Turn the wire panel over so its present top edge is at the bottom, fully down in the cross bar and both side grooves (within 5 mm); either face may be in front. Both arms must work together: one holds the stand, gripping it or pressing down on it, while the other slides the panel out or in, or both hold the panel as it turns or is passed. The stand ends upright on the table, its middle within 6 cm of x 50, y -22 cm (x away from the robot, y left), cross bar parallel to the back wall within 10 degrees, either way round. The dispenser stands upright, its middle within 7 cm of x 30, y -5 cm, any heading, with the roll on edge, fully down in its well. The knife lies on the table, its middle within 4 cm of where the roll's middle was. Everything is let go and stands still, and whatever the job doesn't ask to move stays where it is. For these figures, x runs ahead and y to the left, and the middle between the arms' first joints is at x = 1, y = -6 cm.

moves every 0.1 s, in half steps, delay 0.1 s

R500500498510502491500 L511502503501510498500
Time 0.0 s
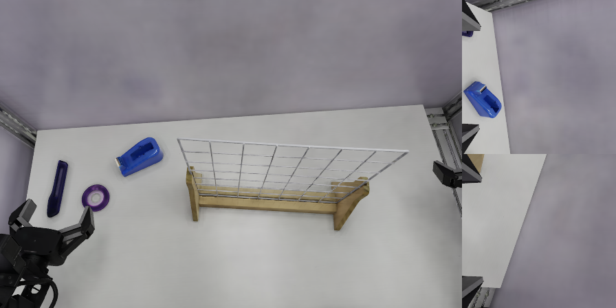C568 R611656316461557572588499548107e606644199 L418659292510529595599502489107e441640159

R499498494520502481500 L520502505503520497500
R495502489525502477491 L527502510503528495500e442484506
R495504487527502477491 L533504510505532495500e433484511
R494506485527502477488 L539508509503538495500
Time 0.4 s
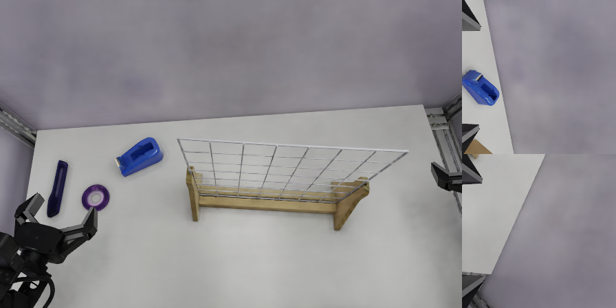C568 R611654316471548583586476544100e601644191 L424659293529525592596500470107e435639162

R495504487527504475493e486476436 L542512510502538493500
R497506486525504475492e501468438 L539504515507538494500
R494512483523500476494 L540506513506540492500
R496512484525502475491 L538504513504540493500
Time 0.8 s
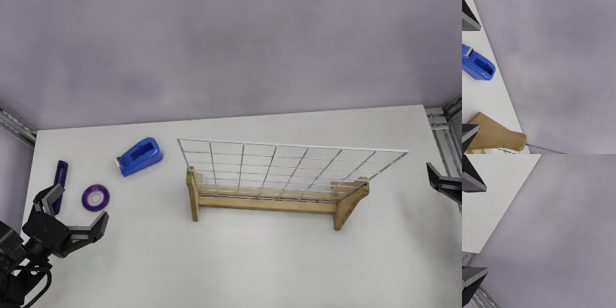C568 R610653314481534592580452535090e597640181 L432661295555521581583496444107e425639168

R497510486527504477494e507472463 L539504515505538495500
R497508486525504477492e523466467 L539504515507538494500
R494512485522500474494 L541504514504538493500
R495510487525502475491 L539504515504538493500
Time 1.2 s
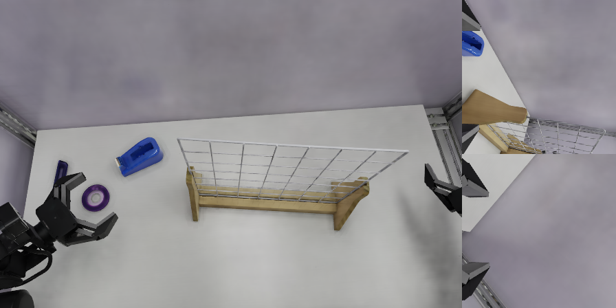C568 R609653312488517598570432521080e598636175 L441662297576515563564495423107e419641180

R497508488527504477494e521482493 L541502514506538492500
R498508490524502480493e534478496 L541502514506538492500
R493510489517500479495 L541502514506540492500
R497508495510500467500 L539502515507540494500
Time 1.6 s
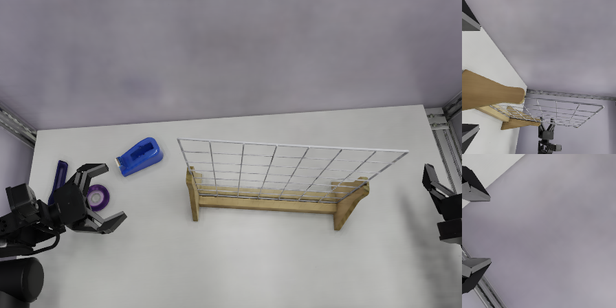C568 R609653310492501600558418506071e601633174 L449663298592509538539495408107e416644194

R500506498505500453500e528480497 L539502517505538495500
R502500500504500451500e534474498 L537502517505534495500
R495500497502498458500 L533500514505530495500
R496500499502498468500 L526500512505524495500
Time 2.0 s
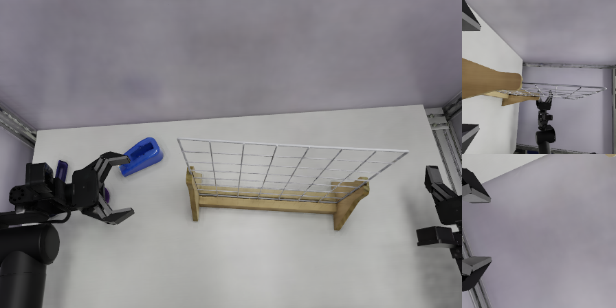C568 R609654310492501600528404503071e604631174 L456663300599504514514497401107e417645209

R498498500502500483500 L515500509503512497500
R500500500502500483500 L514500507501510498500e488488528
R500500498502500477500e516486498 L514502505501512498500e485484531
R500500498502500477500e518484498 L514504505500514500500
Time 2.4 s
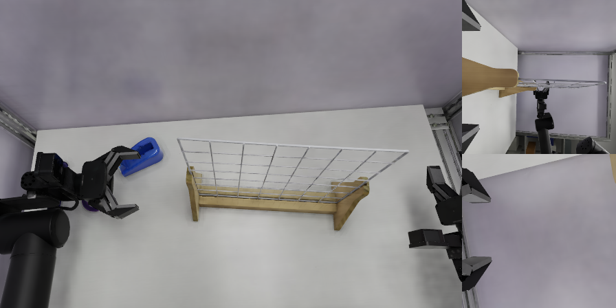C568 R609654310492500600513401501071e605630174 L459663301600502505505499400107e418645217

R496500499501498479500 L513502503500512498500
R498500499500500484500 L512498505501510498500
R498498499503500470500 L511500503501510498500e494488526
R498500499504500458500 L512500505502510500500e490486527
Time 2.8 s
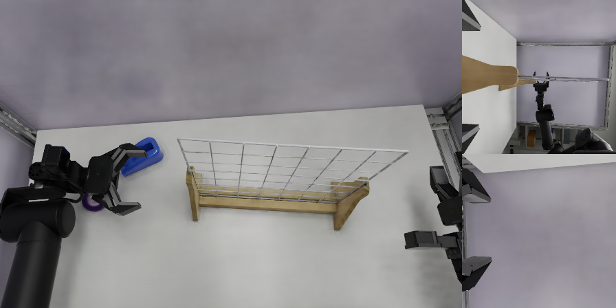C568 R609654310492500600495400500071e607628173 L461663301600499497497500400107e418643222

R498500499502500468500 L507504502500506502500
R498498500501500489500 L504500501
hold
hold
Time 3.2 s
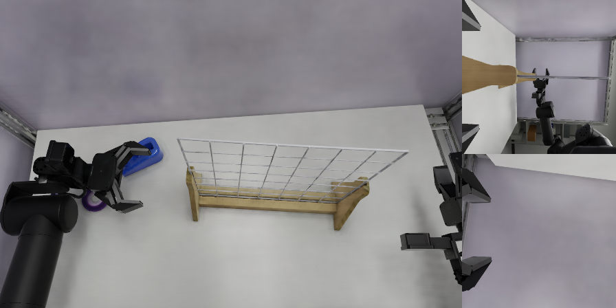C568 R609654310492500600482402499071e607628173 L462664302600500495495500400107e417642224

hold
R498498500501500481500 L531500500501502498477
R498498500503500462500 L556500502501502498477
R496498499504498468500 L558500500500502498482
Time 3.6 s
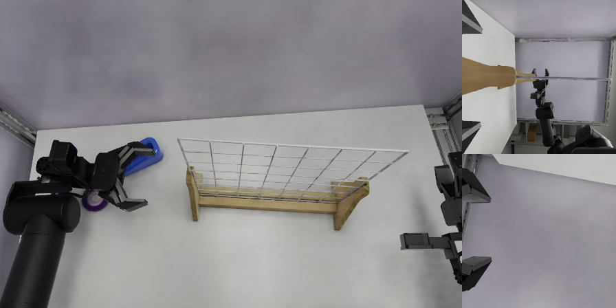C568 R609654310492500600469405498071e608628173 L467663302600500495495501400088e418643224

R498500499502498475500 L547500498498500500481
R500502498502500475500 L543500497500500500485e493496498
R500502498502500477500 L540500494500502500489e494496501
R498500499501500481500 L530502495
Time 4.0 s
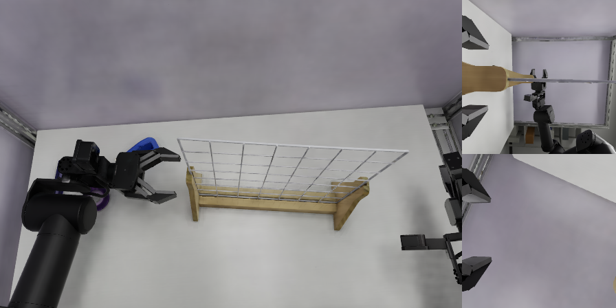C568 R609653310492500600452412496071e608627173 L476664302600499495495500400070e419644224

R498500500500500485500 L524500498
R498500500499500490500 L518500499
R500500500500500485500 L516500498500500500494
R500500498501500481500 L514500499500500500494
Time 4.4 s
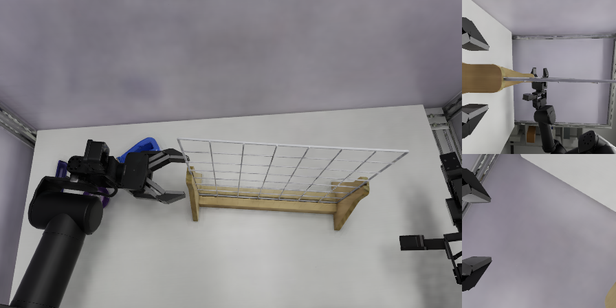C568 R609653310492500600443418495071e608627173 L479663302600500495495500400069e419644224

R498502499502500483500 L514502497
R498502499500500484500 L514502497e495496503
R500502500500500484500e509494502 L514502497e493494504
R500500500502500483500 L512500497
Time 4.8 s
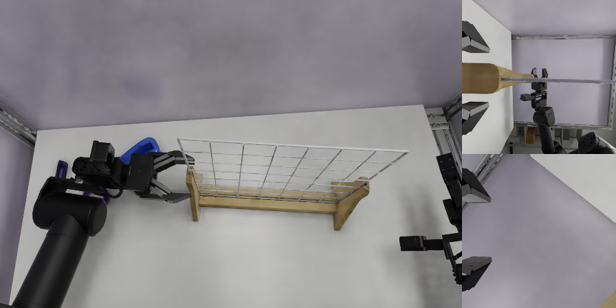C568 R609653310492500600433426494071e608627173 L482664302600500495495500400065e419644223

R500502498499500490500 L508498500
R501504498500500475500 L502498501500502500460
R500502500503500454500 L500498502500500500460
R500502500505500447500 L500500502500500500460
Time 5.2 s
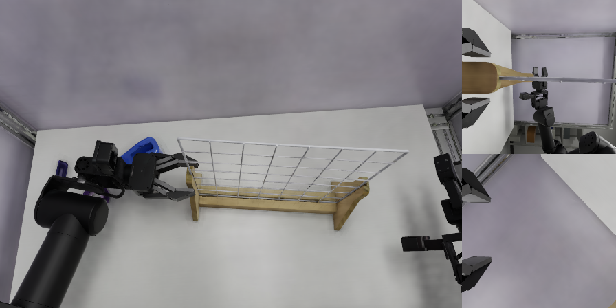C568 R609653310491500600419441493071e609626173 L482664302600500494494500400040e419643224

R502504500503500448500 L502500500500500500461
R502504500501500471500 L502500500500500500461
R502502500500500492500 L500500500500500500461
R501504498
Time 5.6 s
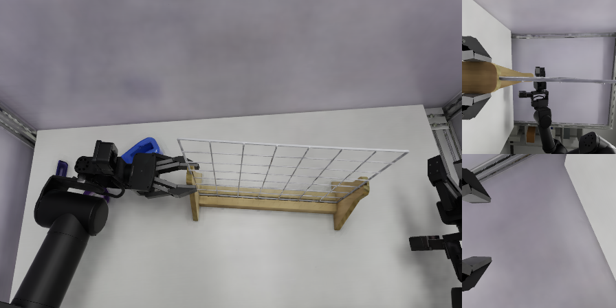C568 R609653310491500600408461492071e610626174 L482664302600500494494500400040e419643224

hold
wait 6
L507498511
L511494520500496500490
L522494540500492500490
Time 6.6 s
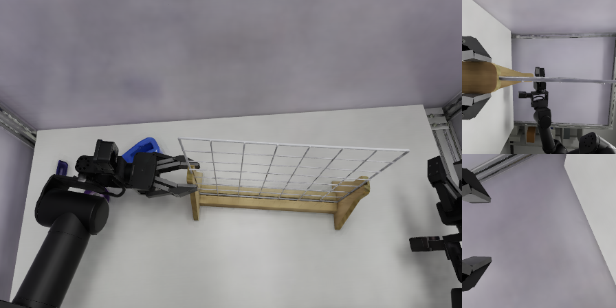C568 R609653310491500600408462492071e610626173 L484664303600500495495500400040e420644226

L528492553500492500490
R479500499501500498500 L533492564501490498490
R458502498500500494500 L534492570501488498490
R456498499 L528492555502492500490
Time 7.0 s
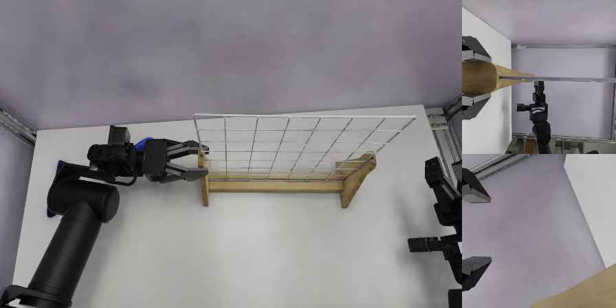C568 R605655310492501600407464493071e609627173 L490664315600500502502500400040e425644232

R446494499502500493500 L525492549502494500490
R434496498503500489500 L526494553502492500490
R432496499502498493500 L527494551501490498490
R432496499502500493500 L520494540501492498490
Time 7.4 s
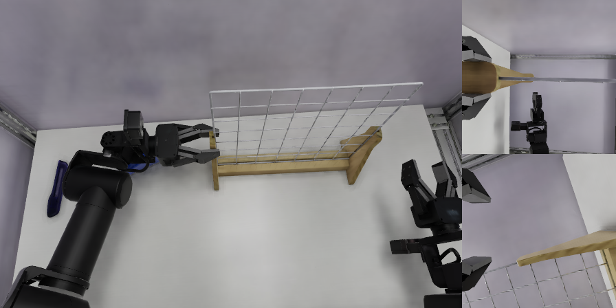C568 R594655309492501600405470492071e606628172 L495663324600500507507500400040e431643238

R427496498502500491500 L517496533
R429496497502498493500e498508507 L514496530500496500490
R431496497502498493500e502508510 L509498520
R423498499502498491500 L505498513
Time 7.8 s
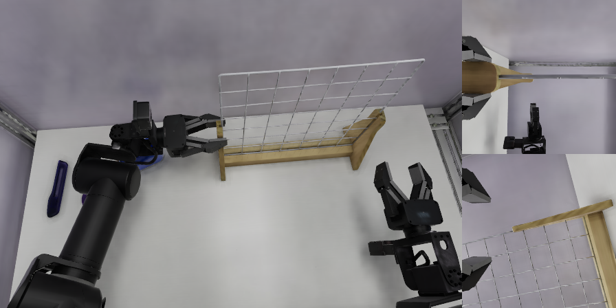C568 R581655308492501600403478493071e603631172 L497664329600500510510500400040e434643242

R427496498502498491500 L504500509
R430496499502498491500 L503500505
R427496498502500491500e498516517
R432496499502500493500e505514521
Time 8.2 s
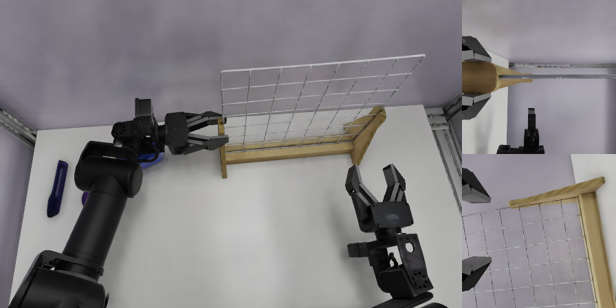C568 R567656307493501600401486493071e601633174 L498664330599499510510500401040e435642243

R427496498502496491500
R425496498501498489500
R430494499502500491500 Le488494501
R440494499503500495500e516516539 Le488494501
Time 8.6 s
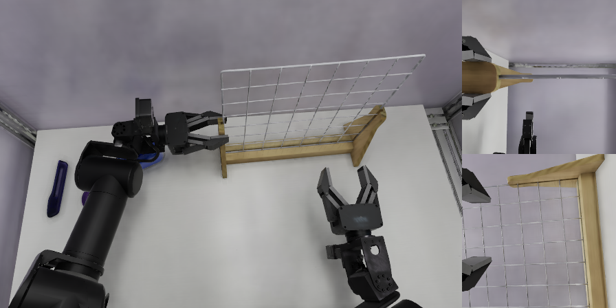C568 R553656306492501600401494492071e600637178 L498664330599499511511500401040e435642244

R452496500501500496500e532512546
R457498501500496494500
R465496501
R473494501501498498500e519508534
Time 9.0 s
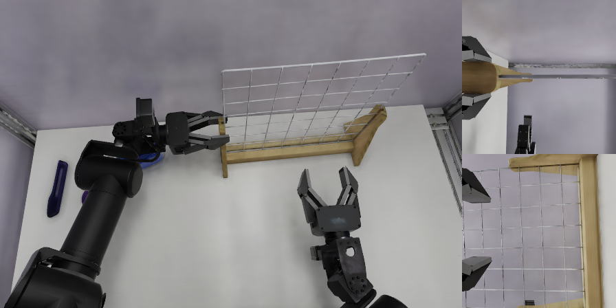C568 R545656306492501600400497492071e602639184 L498664330599499510510500401040e434642244

R480496501e531504542
R480496503
R484500502501500498500
R488500501e523502533
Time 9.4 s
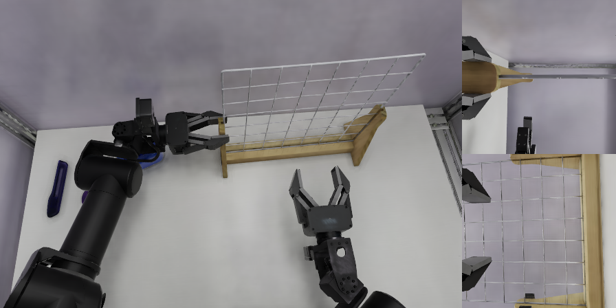C568 R542656305492500600400499492071e605640189 L498664330599499510510500401040e434642244

R488500501e532500544
R486496501
R486496501501498498500
R492498502e518498531
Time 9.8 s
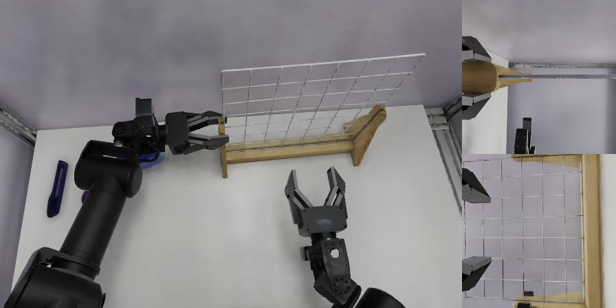C568 R540656305492500600400500492071e608640194 L498664330599499510510500401040e434641244

R497498503e519498528 Le490496501
R497496503 Le490496501
hold
hold
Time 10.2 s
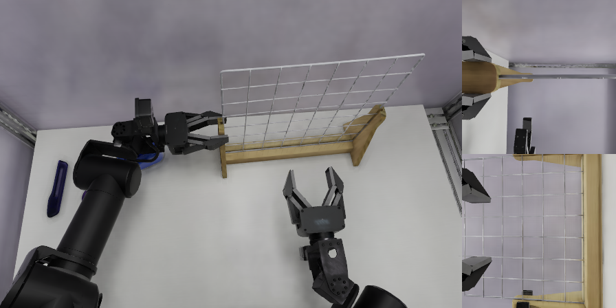C568 R540656305492500600400501492071e610641198 L498664330599500510510500401040e433641244

hold
R500498533
R499498562
R503494551e504510550
R503494551500500500500e508508556
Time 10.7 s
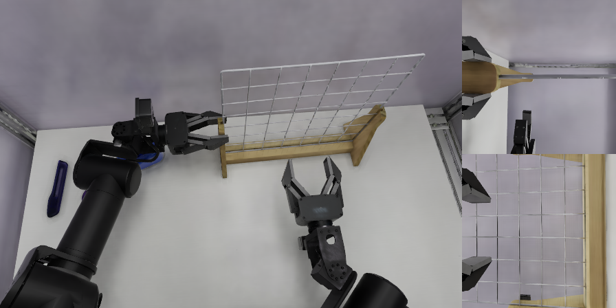C568 R540656313492500600400500492071e609643203 L498664330599500510510500401040e433641244

R498498565
R501492576
R502494549
R502494549
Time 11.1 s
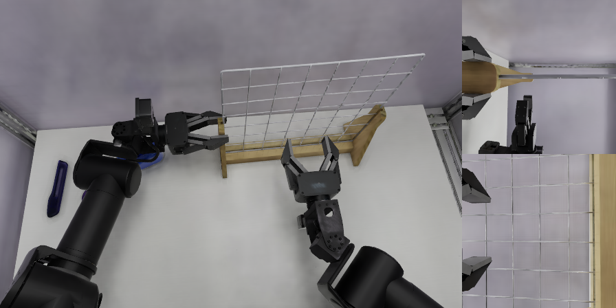C568 R540655324491501600400500491071e608645212 L498664330599500510510500401040e433641244

R499500562499502502500e490508552
R502494565e491506554
R497492554
R496498549
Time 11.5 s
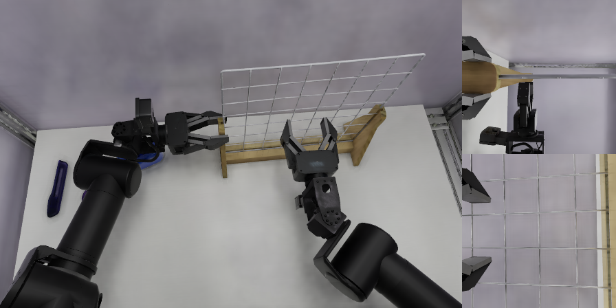C568 R539655335492501600400499492071e606647220 L498664330599500510510500401040e433641244

R497498538
R501498527
R501498512500500500460
R501498506500500500460
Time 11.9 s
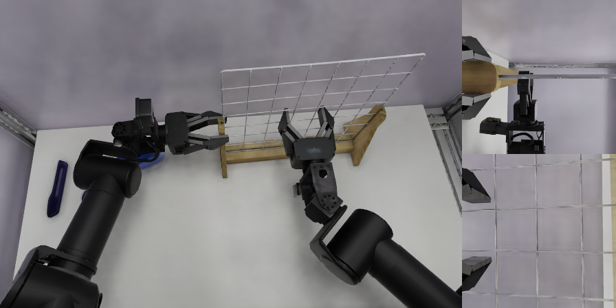C568 R539655340492501600400499492060e604647223 L498664330599500510510500401040e433641244

R500500502500500500460
R500500502500500500460
R500500502500500500460
R502500501500500500460
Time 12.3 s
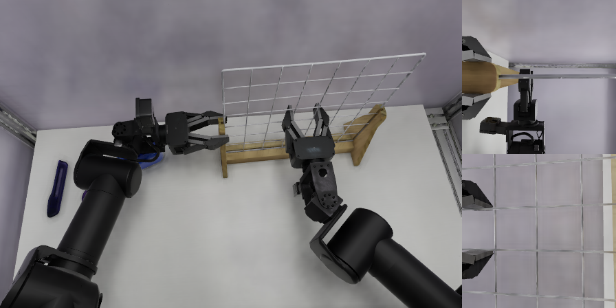C568 R539655340492501600400499492052e604647223 L498664330599499510510500401040e433641244

R502484501
R502466501
R500428502504500499490
R500402502
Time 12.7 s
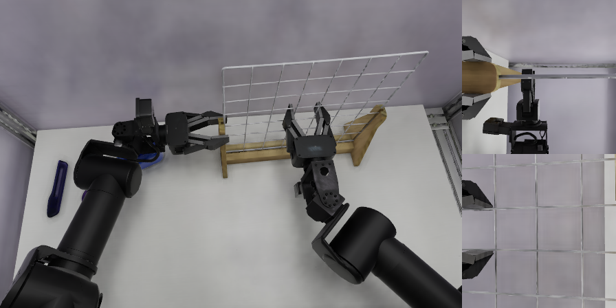C568 R539651340492503600400500492052e605647225 L498664330599499510510500401040e433641244

R503382503
R503374503
R501368504507500502490
R500368502507500502490
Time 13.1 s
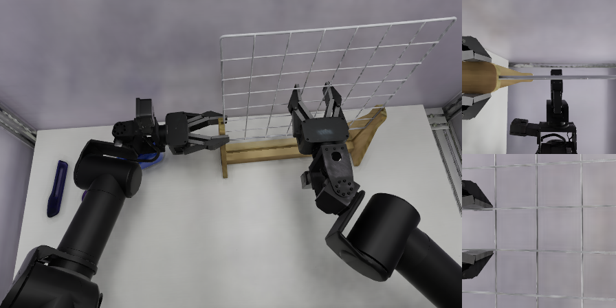C568 R539629340492502600400500492052e607645231 L498664330599499510510500401040e433641244

R501384504
R501394504e494486559
R500418525e489484565
R499432546
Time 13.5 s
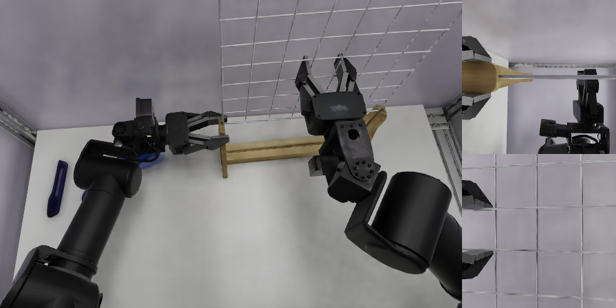C568 R538611342491501600400500491052e605643240 L498664330599499510510500401040e433641244

R502458541
R502474524
R499486513
R499490513
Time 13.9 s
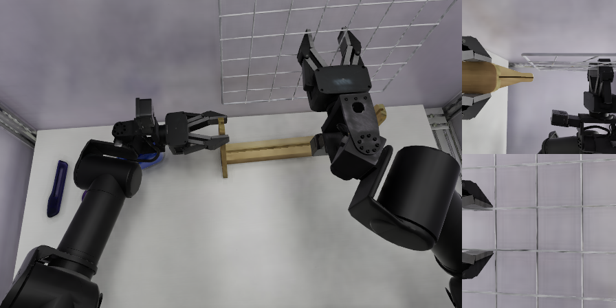C568 R539607347492500600400500492052e603641247 L498664330599499510510500401040e433641244

R499490513
R499490511
R498490509
R500492506
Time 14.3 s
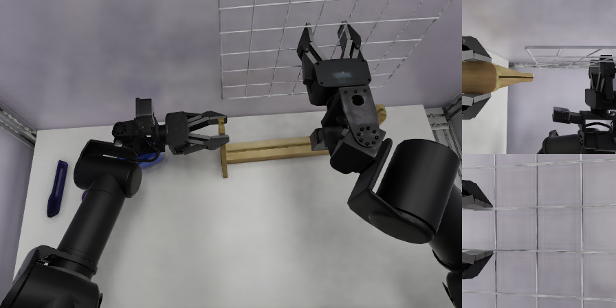C568 R538606349492500600400500492052e601642248 L498664330599499510510500401040e433641244

R499494504497500530490
R500494502496500557490
R502502500493500586490
R504506501491502603490
